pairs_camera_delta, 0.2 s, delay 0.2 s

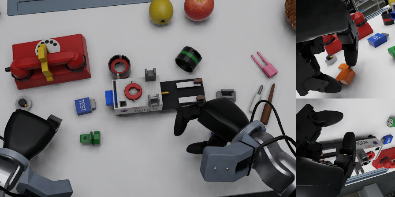R 73 80 713, -56 48 68, -59 -80 9, 27, tips 4 67 127, 3 100 122, -41 42 60. L -222 93 768, -18 18 97, -61 75 -26, 35, tips 4 -62 120, 1 -110 126, -40 -49 61. Camera 776, 0 -34 -94

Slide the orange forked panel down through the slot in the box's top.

R: rotation rx=-0.1 ry=-0.1 rz=+0.0 grip=+6 thumb thumb_x=+0 thumb_y=+0 thumb_z=+0 index index_x=+0 index_y=+0 index_z=+0 | L: position x=+0 y=+3 z=+11 rotation rx=+0.0 ry=+0.1 rz=+0.5 grip=+7 thumb thumb_x=+0 thumb_y=-1 thumb_z=+0 index index_x=+0 index_y=+1 index_z=+0
